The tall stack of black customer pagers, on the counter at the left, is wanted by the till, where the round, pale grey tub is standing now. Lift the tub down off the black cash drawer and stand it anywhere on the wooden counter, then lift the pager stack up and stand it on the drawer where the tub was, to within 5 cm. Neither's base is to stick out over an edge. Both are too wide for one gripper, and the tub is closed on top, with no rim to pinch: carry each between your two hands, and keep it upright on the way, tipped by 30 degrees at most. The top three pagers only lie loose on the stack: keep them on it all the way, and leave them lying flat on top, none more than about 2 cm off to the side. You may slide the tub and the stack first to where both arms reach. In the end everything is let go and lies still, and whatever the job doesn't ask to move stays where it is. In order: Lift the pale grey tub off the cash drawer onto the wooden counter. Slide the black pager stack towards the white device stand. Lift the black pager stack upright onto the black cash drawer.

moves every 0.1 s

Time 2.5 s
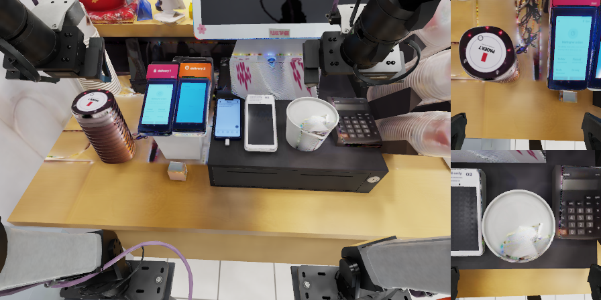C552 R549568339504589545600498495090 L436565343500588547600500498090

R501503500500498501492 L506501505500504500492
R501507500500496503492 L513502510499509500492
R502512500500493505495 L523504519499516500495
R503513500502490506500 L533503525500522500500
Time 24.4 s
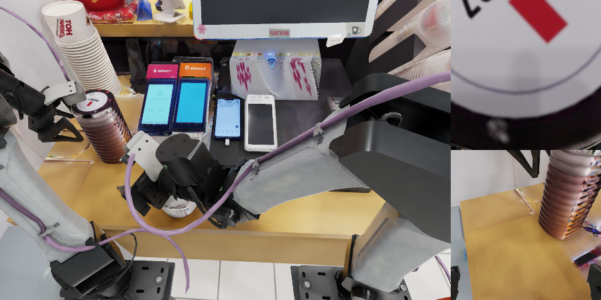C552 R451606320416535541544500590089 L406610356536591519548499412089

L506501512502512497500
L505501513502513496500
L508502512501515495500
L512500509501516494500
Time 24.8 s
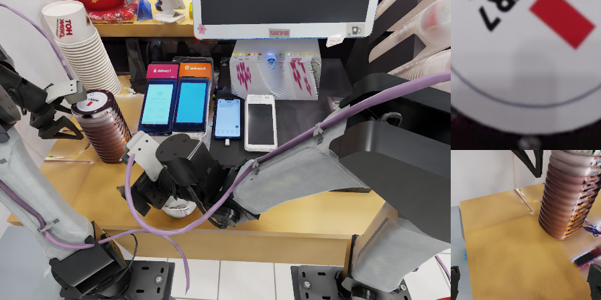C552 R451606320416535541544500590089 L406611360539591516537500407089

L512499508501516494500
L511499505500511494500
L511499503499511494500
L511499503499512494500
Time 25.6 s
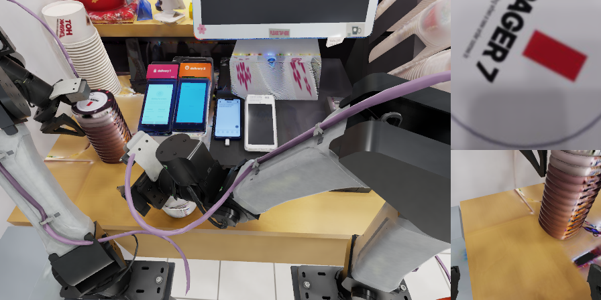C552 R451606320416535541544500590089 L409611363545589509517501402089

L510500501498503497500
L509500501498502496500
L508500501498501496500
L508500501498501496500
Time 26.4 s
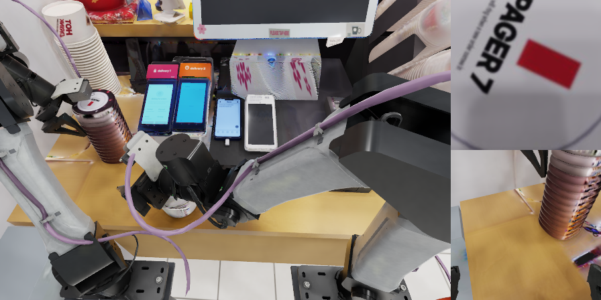C552 R451606320416535541544500590089 L410611362547588506515499401089

L504500502
L503500502
L503500501
L502500501
L502500501
L502500501
L502500501
L502500501
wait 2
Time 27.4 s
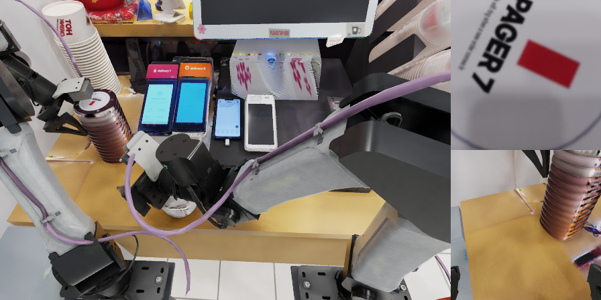C552 R451606320416535541544501590089 L411611363548588506514499401089

hold
hold
hold
L499500500500499500476
L499501500500499500476
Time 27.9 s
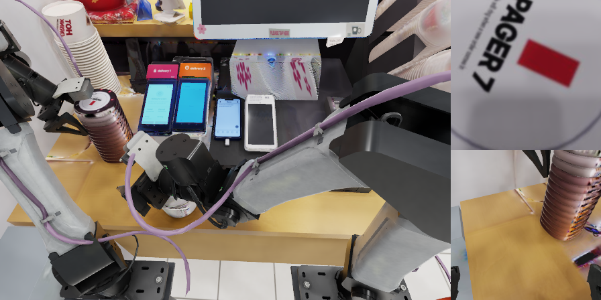C552 R451606320416535541544501590089 L411611363548587506514499401086

L499501500500499500478
L499501499500500500483
L499501498499500501491
L498502498
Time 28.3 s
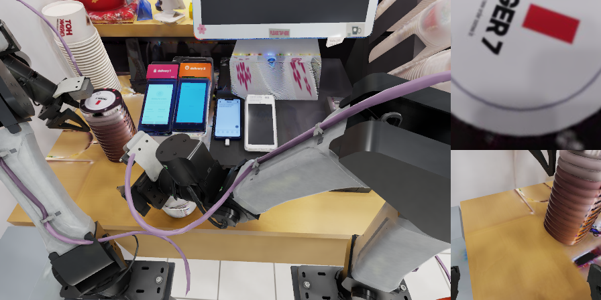C552 R451606320416535541544501590089 L412610363549587507515499401067

L498502498
L498502498
L498502498
L498502498
L498502498
L498501499
L498500499
L498500499
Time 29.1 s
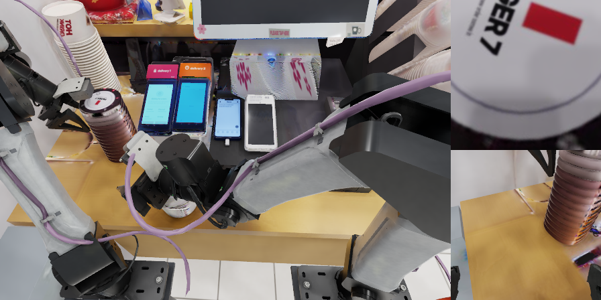C552 R451606320416535541544501590089 L412611363549587506515499401067

hold
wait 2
L503501496
L506502494
L506501491
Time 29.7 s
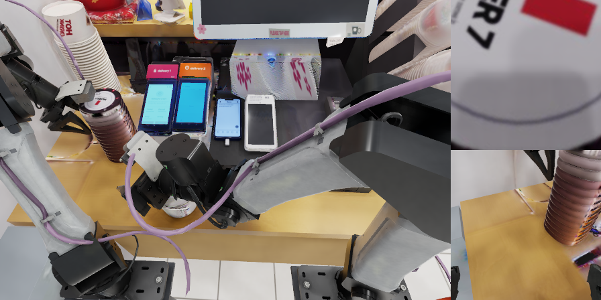C552 R451606320416535541544501590089 L412613363548587506515498401066

L505495489
L502489486501499501500
L500488484
L499488481499498501500
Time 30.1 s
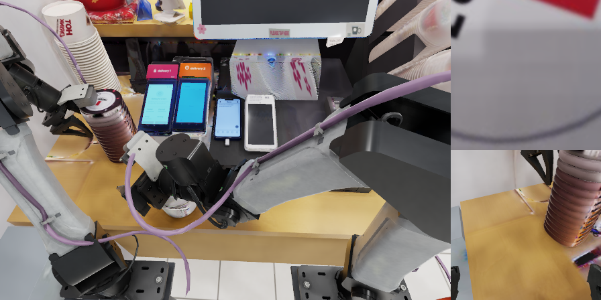C552 R451606320416535541544501590089 L412615362547588508516500401066

L497488479
L496487477498498502500
L496487476498498502500
L496487475498498502500
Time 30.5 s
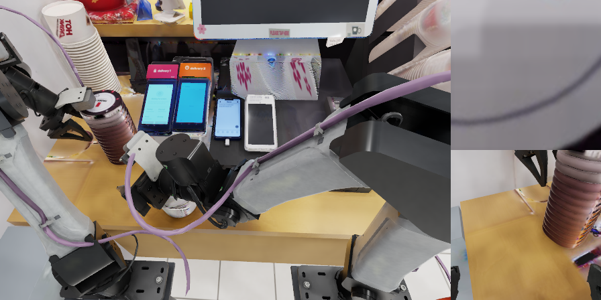C552 R451606320416535541544501590089 L412615358547588508518500402066

L496487474498498502500
L496487474499498502500
L495487476
L495487482501499503500
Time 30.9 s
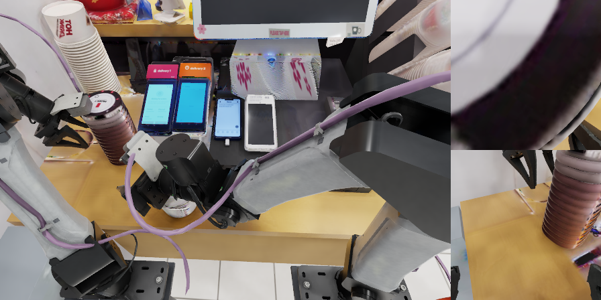C552 R451606320416535541544501590089 L412614353548588507520496402066

L491488488502500503500
L487488492503500504500
L486489493503500504500
L485489494502500505500
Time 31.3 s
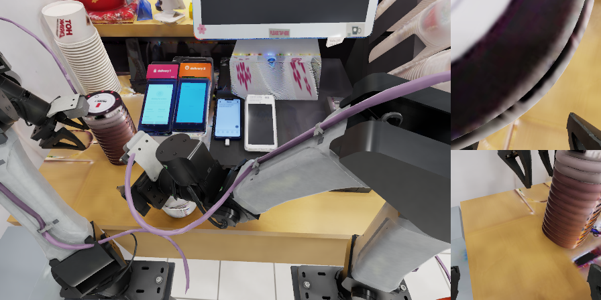C552 R451606320416535541544501590089 L411614351548588507521496402066

L484489496502501505500
L484488497502501506500
L484488498503501505500
L486490497502501504500
